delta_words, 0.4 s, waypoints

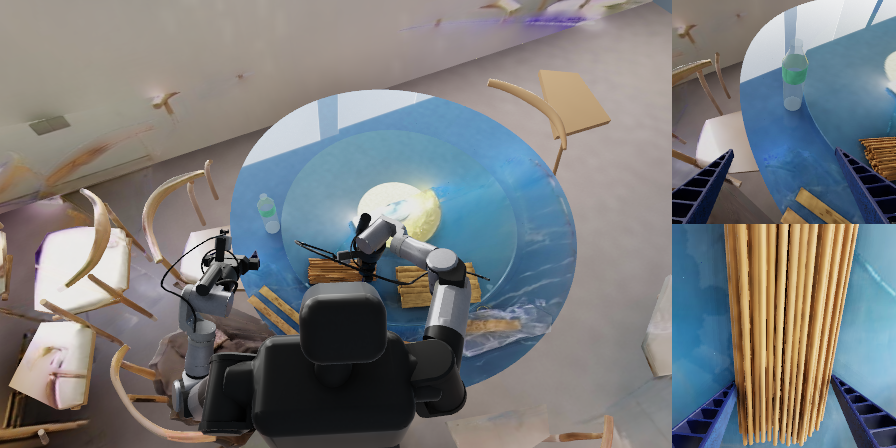R 76 1333 579, -19 98 -1, -9 -1 100, 89. L -325 1118 553, 7 56 83, 100 0 -8, 103. Camera 1348, -1 86 50, 100 1 0

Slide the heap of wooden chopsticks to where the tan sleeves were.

R right 4 up 8 near 2 tipnear 1 open 14 L right 0 tipaway 0 open 1
